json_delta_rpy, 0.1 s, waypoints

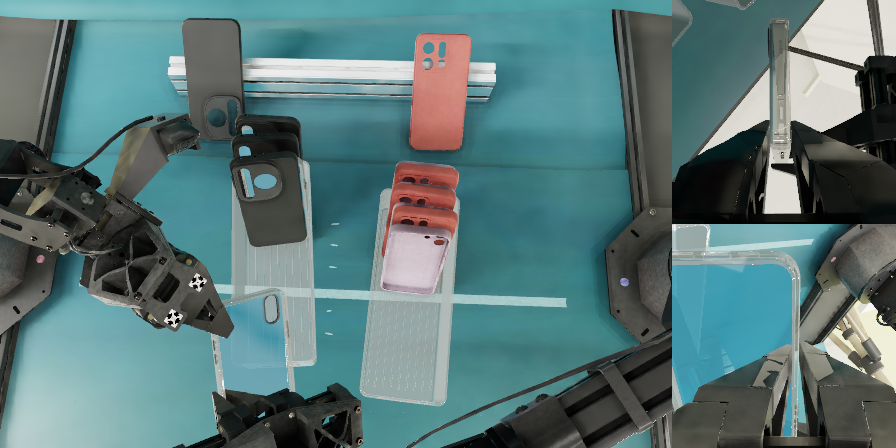R -170 76 238, 35 60 -72, -35 80 49, 2. L -95 87 268, -35 -65 -67, -35 -58 74, 10. Camera -158 -31 790, 28 3 -96, 4 -100 -2

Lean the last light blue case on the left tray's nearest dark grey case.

{"right": {"position": {"x": 0.2, "y": -0.2, "z": 0.5}, "rotation": {"roll": -0.1, "pitch": -0.1, "yaw": -0.2}, "grip": 0.00}, "left": {"position": {"x": -0.4, "y": 3.0, "z": -6.0}, "rotation": {"roll": 0.8, "pitch": 0.0, "yaw": -0.3}, "grip": 0.00}}
